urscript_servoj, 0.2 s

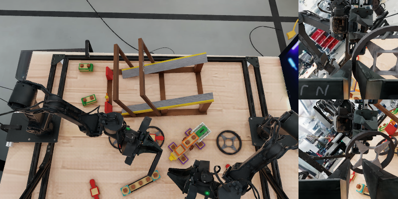R joints 46 112 49 59 67 48, -190 -53 188, 36 93 -3, 65 -28 -71, 17. L joints -8 103 40 58 15 44, -114 -8 185, -40 -91 -10, -65 36 -67, 6. Camera -289 24 1029, 40 0 -92, 2 -100 1
servoj([0.8036, 1.9576, 0.8618, 1.0373, 1.1677, 0.8291]) # right
rq_move(201) # right
servoj([-0.1472, 1.8045, 0.7048, 1.0039, 0.2627, 0.7665]) # left
rq_move(237) # left

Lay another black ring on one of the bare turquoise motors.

servoj([0.8217, 1.8263, 0.7277, 0.9071, 1.1025, 0.9572]) # right
rq_move(200) # right
servoj([-0.1826, 1.7231, 0.7438, 0.7238, 0.2332, 0.7497]) # left
rq_move(255) # left
